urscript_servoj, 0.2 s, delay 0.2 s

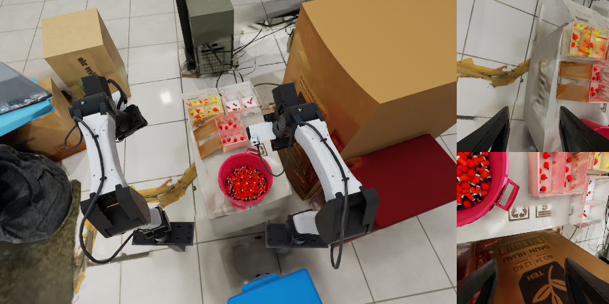R joints 16 76 73 -64 -2 -90, 288 -141 198, 37 15 -92, 88 25 40, 69. L joints 21 78 84 -74 15 -9, 287 295 243, 44 -10 -89, 39 -87 29, 51. Camera -165 -15 914, 47 2 -88, 2 -100 -2
servoj([0.2729, 1.3280, 1.2823, -1.1130, -0.0387, -1.5726]) # right
rq_move(75) # right
servoj([0.3636, 1.3556, 1.4698, -1.2917, 0.2559, -0.1573]) # left
rq_move(123) # left

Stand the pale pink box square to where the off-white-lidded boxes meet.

servoj([0.2314, 1.2354, 1.2333, -1.0849, -0.0544, -1.6209]) # right
rq_move(74) # right
rq_move(126) # left
